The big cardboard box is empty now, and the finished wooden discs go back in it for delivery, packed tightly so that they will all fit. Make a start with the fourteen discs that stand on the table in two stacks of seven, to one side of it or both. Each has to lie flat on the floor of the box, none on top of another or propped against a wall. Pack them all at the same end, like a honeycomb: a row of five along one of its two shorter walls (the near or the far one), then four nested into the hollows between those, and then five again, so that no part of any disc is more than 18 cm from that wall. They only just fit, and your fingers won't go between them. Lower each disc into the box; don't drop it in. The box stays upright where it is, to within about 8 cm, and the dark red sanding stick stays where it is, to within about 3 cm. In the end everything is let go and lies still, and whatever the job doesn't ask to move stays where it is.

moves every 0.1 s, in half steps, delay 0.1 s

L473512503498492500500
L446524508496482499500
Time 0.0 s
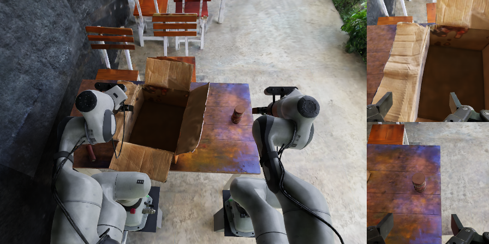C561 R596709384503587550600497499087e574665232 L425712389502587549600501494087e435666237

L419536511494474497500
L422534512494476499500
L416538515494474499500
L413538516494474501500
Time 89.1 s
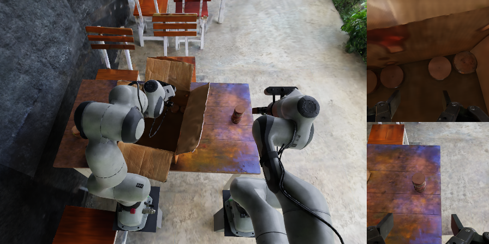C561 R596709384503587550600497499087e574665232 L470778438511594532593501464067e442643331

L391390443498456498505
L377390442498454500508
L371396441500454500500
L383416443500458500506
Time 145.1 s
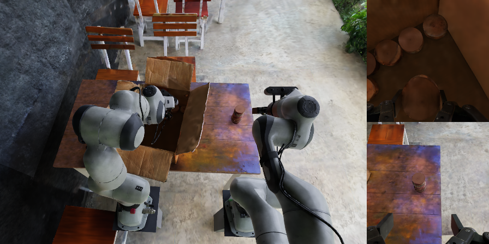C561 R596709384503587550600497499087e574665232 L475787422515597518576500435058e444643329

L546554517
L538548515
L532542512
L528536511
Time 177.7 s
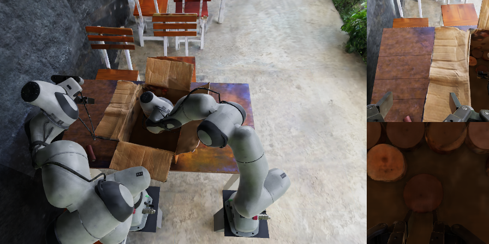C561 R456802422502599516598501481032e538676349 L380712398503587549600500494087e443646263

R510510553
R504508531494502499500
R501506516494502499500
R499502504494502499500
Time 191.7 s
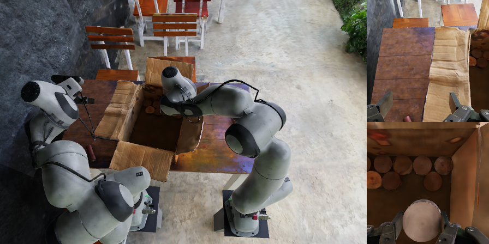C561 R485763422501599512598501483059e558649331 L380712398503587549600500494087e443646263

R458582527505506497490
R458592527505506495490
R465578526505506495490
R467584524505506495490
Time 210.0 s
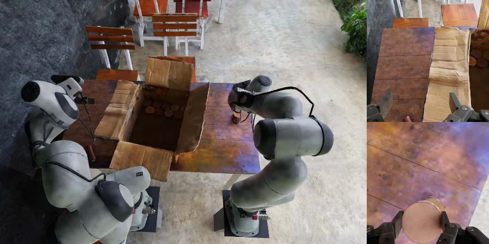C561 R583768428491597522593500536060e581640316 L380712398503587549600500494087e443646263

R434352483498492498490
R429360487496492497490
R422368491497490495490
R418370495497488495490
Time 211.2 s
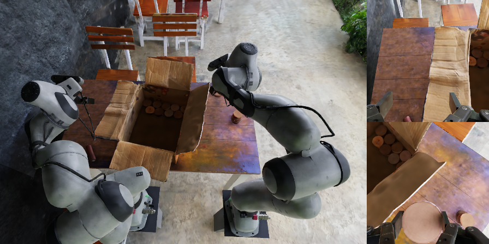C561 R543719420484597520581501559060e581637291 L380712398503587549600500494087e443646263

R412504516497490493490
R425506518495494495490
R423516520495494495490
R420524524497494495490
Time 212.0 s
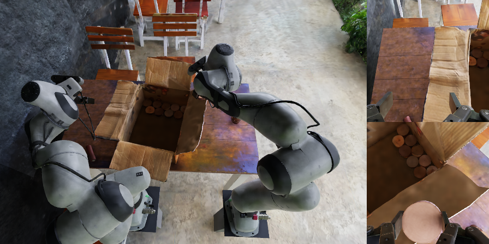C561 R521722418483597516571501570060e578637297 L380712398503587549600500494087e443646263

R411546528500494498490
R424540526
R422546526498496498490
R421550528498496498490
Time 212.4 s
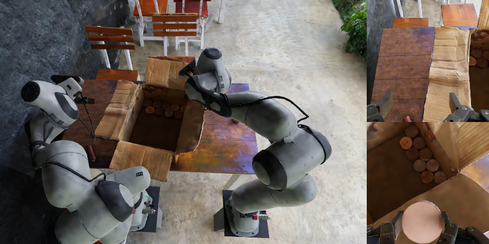C561 R510729418483597515567500574060e574638303 L380712398503587549600500494087e443646263

R413556528500496498490
R425550529
R426554527500498498490
R426558527500496498490
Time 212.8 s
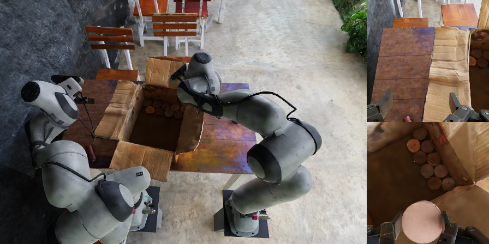C561 R501735418482597514564501577060e571638308 L380712398503587549600500494087e443646263

R420564526500496498490
R432556526
R430560525501498496490
R428564527501498496490
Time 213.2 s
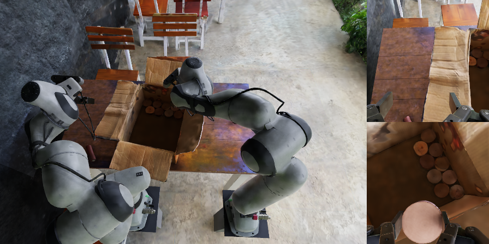C561 R492742417481597513560501580060e568640314 L380712398503587549600500494087e443646263

R420570526501496496490
R430562525
R430566525500498498490
R428570525
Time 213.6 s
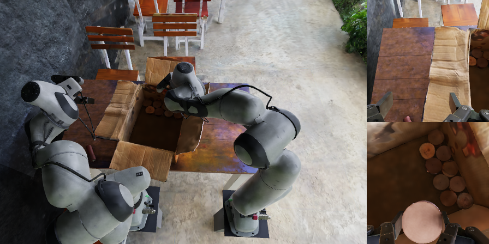C561 R483752417481597512556501583060e563643321 L380712398503587549600500494087e443646263

R424576524502498498490
R432566524
R431570521500500498490
R428574523500500498490
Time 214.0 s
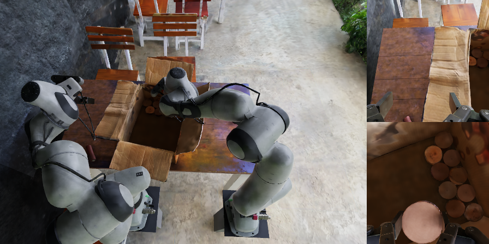C561 R476759417480597511554501584060e559647326 L380712398503587549600500494087e443646263

R425580522502498498490
R433570522
R433576520500500500490
R431578521500500500490
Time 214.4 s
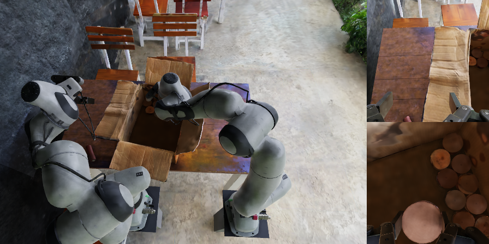C561 R468768417480597511551501586060e553652332 L380712398503587549600500494087e443646263

R427584521
R435574520502502500490
R435580520
R437586521502502498490
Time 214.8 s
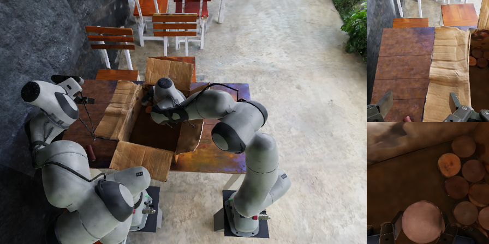C561 R460778417480597510548501587060e548657338 L380712398503587549600500494087e443646263

R437590521
R443580520
R451578521
R461572523
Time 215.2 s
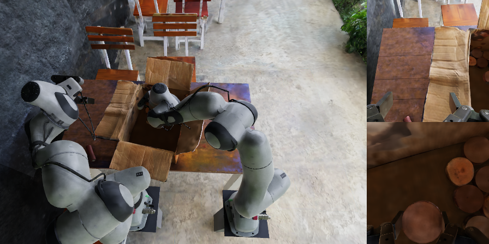C561 R453787417480597510547501588060e543664342 L380712398503587549600500494087e443646263

R467564522502506498490
R472558521502506498490
R474552519502506498490
R478546518502506498490
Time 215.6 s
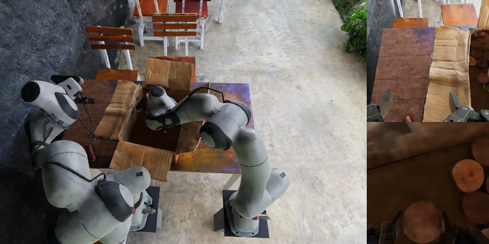C561 R450795418480597509547501588060e539669345 L380712398503587549600500494087e443646263

R478542518502506498490
R481542517502506498490
R481540517502506498490
R481542517502506498490
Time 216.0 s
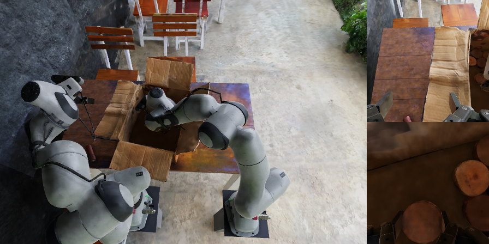C561 R449798418480598509547502588060e538671346 L380712398503587549600500494087e443646263

R483538515502506498490
R485532515504506499490
R487528516504506499490
R489524514502508498490
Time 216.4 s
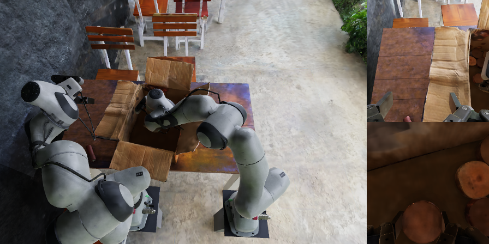C561 R448800418480597509547502588060e537673347 L380712398503587549600500494087e443646263

R491522515502508498490
R491522515502506498490
R491522513
R492516509
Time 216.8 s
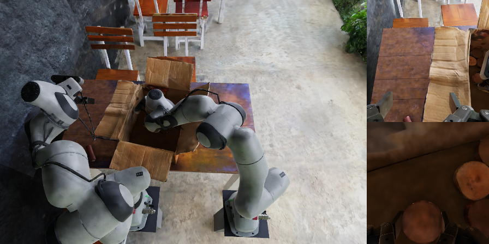C561 R447801419480598510548500588060e536675347 L380712398503587549600500494087e443646263

R495510505
R497502504
R500496500
R502494498
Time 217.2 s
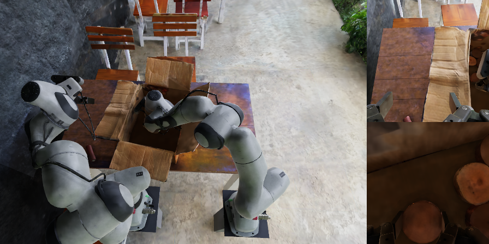C561 R446803420480597511549500587060e535677348 L380712398503587549600500494087e443646263

R503494496
R505496497
R505496497
R505496497
R505496497
R505496497
R505496497
R505496497500500500516
R505498495500500500516
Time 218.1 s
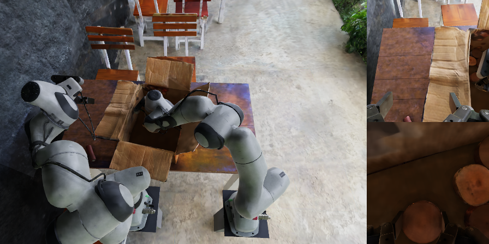C561 R446803420480597511549500587060e535677348 L380712398503587549600500494087e443646263

R505500495500500500516
R505500495500500500508
R505502497
hold
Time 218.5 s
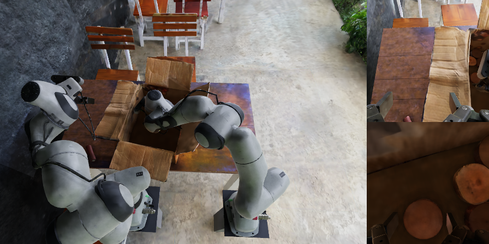C561 R446802420480597511549500587076e536676348 L380712398503587549600500494087e443646263

hold
hold
hold
hold
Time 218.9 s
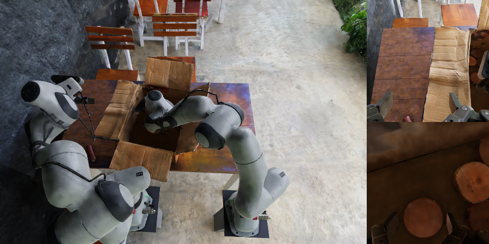C561 R447803420480597511549500587076e536675347 L380712398503587549600500494087e443646263

hold
R523492484498500498500
R547486466497500495500
R554484461497500495500
R568476454495500493500
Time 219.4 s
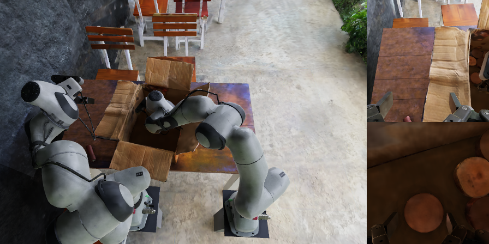C561 R449802418481598511549500587076e537674347 L380712398503587549600500494087e443646263

R575472447495500493500
R566476453495500493500
R530498483498500500500
R491522517501500504500
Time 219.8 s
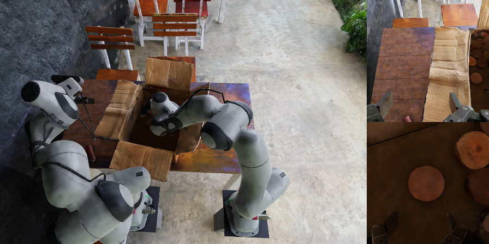C561 R459800412485598509549499587076e541667343 L380712398503587549600500494087e443646263

R477528526
R477528524499500504460
R480522521500500502460
R482514519500500502460
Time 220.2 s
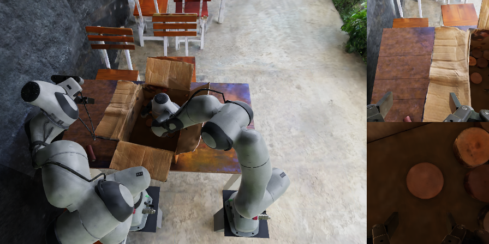C561 R459801412484598510550500587057e541667344 L380712398503587549600500494087e443646263

R483510517500500502474
R483510515500500502491
R485510513
R490510508
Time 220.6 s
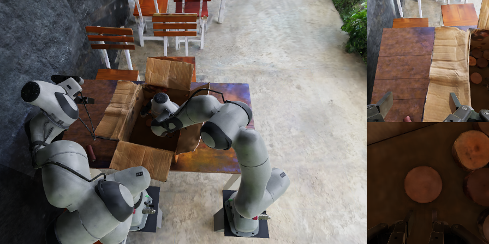C561 R458802414483598510550500587031e540668344 L380712398503587549600500494087e443646263

R493506503
hold
R501498496
R501496494
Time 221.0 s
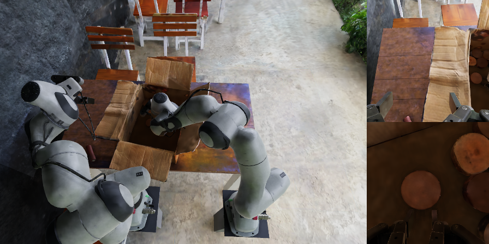C561 R456803415483598510550500587031e539670346 L380712398503587549600500494087e443646263

R503496494
R503496494
R485498513501498504500
R467500532504498509500
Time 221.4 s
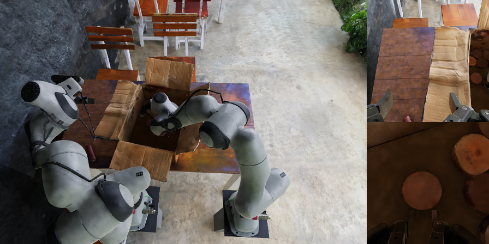C561 R456803415483598510550500587031e539670346 L380712398503587549600500494087e443646263

R450502552508498514500
R437508563509498516500
R430512568511498518500
R428514570511498518500
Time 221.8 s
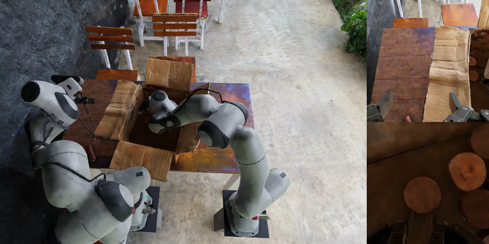C561 R450801421478597513550500586031e539673348 L380712398503587549600500494087e443646263

R436516559509498516500
R446518549508496514500
R461518535506496511500
R469516525504496509500
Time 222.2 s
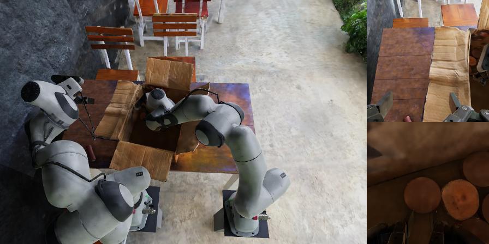C561 R443802428472595516550500586032e537679351 L380712398503587549600500494087e443646263

R497502507502498502536
R518486493498498498536
R529436489498498498535
R539390489498498498521
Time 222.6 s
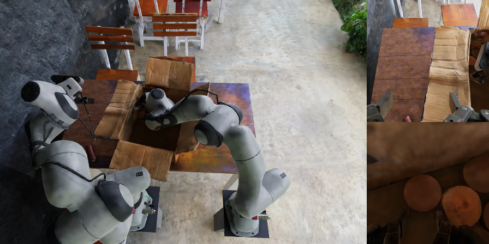C561 R441802430471594517550500586060e537679351 L380712398503587549600500494087e443646263

R561358489499510496509
R579346480497520495500
R595352471495530495500
R606364465494538497500
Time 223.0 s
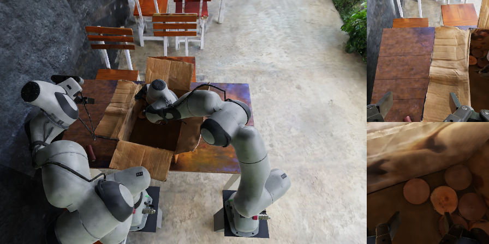C561 R447783432473594519554499584069e542670347 L380712398503587549600500494087e443646263

R617376465494542497500
R624384467494544499500
R628390467494542499507
R630392468494542501507
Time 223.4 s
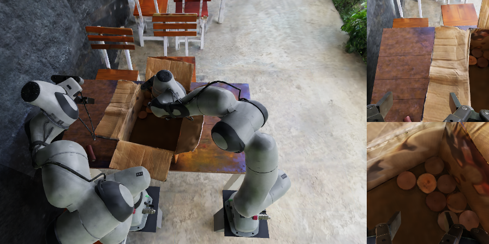C561 R461764431479595523569498573069e550656336 L380712398503587549600500494087e443646263

R632396468494542501509
R632398468493542503500
R632404468493542503500
R632406468493540503500
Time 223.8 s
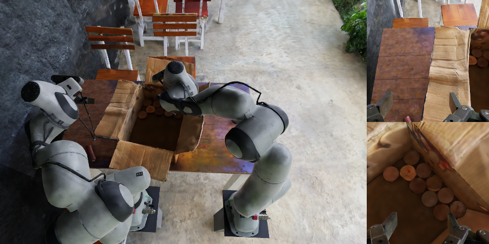C561 R480748431485596525581497558078e560646325 L380712398503587549600500494087e443646263

R634412468495540503500
R634416470495540505500
R621430472495538505506
R609444472497534506506
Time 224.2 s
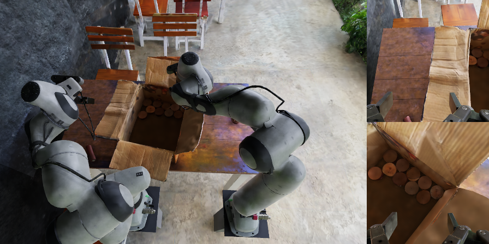C561 R500734430491596526591497542078e568640314 L380712398503587549600500494087e443646263

R595454473497530506506
R566470476497522506500
R565474478497522506500
R571474481497524506500
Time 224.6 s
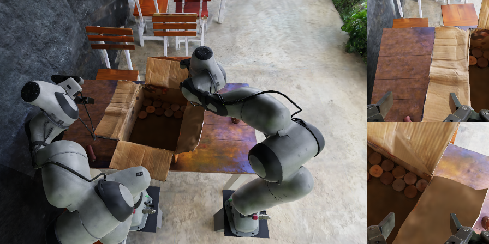C561 R514726428494596527595498530084e573638306 L380712398503587549600500494087e443646263

R585472481497526506500
R570476483497522504500
R575478482499522504500
R577482482499524504500
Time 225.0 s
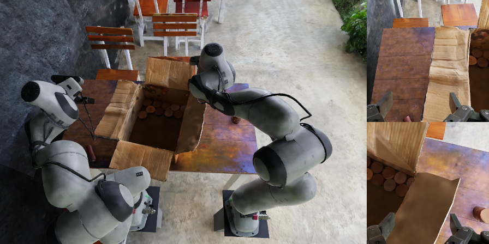C561 R526722428497597526598498519084e577637302 L380712398503587549600500494087e443646263

R589484482499528504500
R572488483500524502500
R577494482500524502500
R579502482500526502500
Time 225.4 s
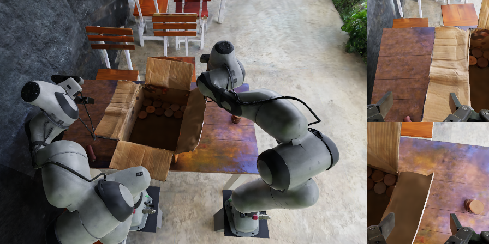C561 R537721428499597525600499509084e579637299 L380712398503587549600500494087e443646263

R591508483500528502500
R572508483500522502500
R572518485499522504500
R570528485499524504500
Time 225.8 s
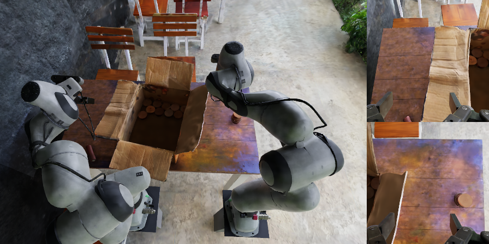C561 R550722428502597524600499496084e580637297 L380712398503587549600500494087e443646263

R578538488502528502500
R561530491502522502500
R556540494504520503500
R554548496505520505500
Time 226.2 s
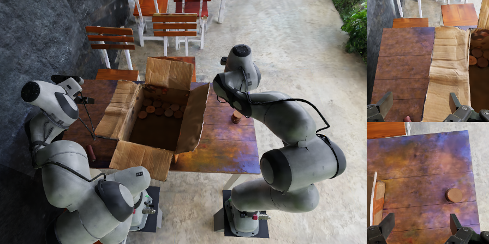C561 R560728427505598521599498485084e581637297 L380712398503587549600500494087e443646263

R560562497506522503500
R547552499504518503500
R543560500504518503500
R540566505504518503500
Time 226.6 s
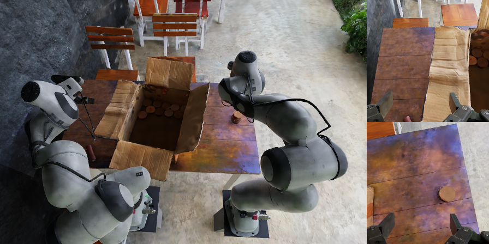C561 R568735426507597521597498478084e581637297 L380712398503587549600500494087e443646263

R545578509504520503500
R537566509504516503500
R535570509504516503500
R535574509504518503500
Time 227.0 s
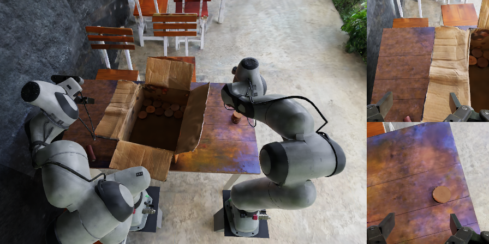C561 R575746426508598520595498470084e581637302 L380712398503587549600500494087e443646263

R537582509504518503500
R529568508504514503500
R529572508504514501500
R529576508504514501500
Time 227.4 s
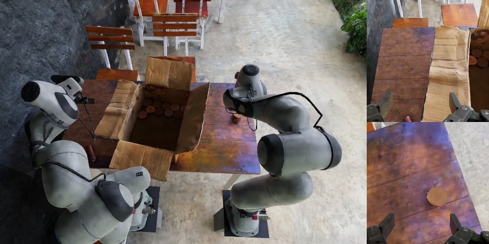C561 R580756427509598519593499464084e581638308 L380712398503587549600500494087e443646263

R531586508504516501500
R525570507504514503500
R525574507504510503500
R525578507504508501500
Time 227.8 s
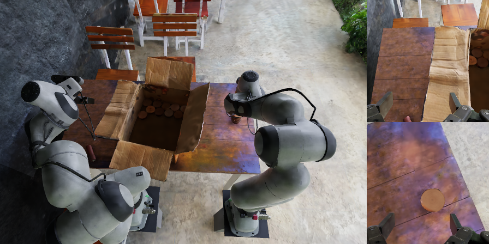C561 R583768427510598519591499459084e580640315 L380712398503587549600500494087e443646263

R525582507504506501500
R521572506504506501500
R517566505504504501500
R515556505504504501500
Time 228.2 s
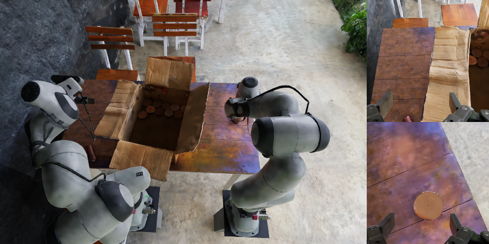C561 R586778427510598518591499458084e580642322 L380712398503587549600500494087e443646263

R513548505506504501500
R511540504506504501500
R511534504506504501500
R510526502
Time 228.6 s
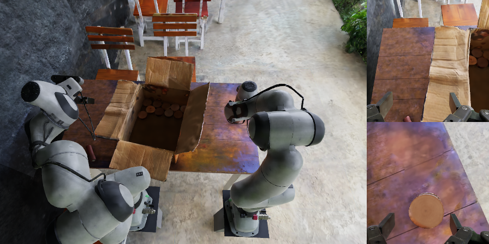C561 R587786428510598519591499458084e579644328 L380712398503587549600500494087e443646263

R510522502
R510520502
R510520502
R510520502
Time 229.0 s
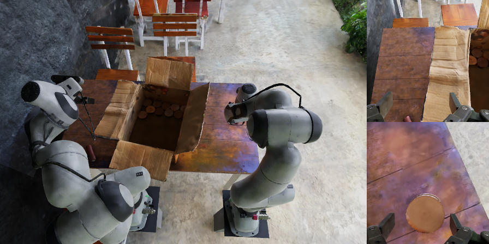C561 R587788428510598519591499458084e579645330 L380712398503587549600500494087e443646263

R510516502
R510510502
R510504502
R508502501
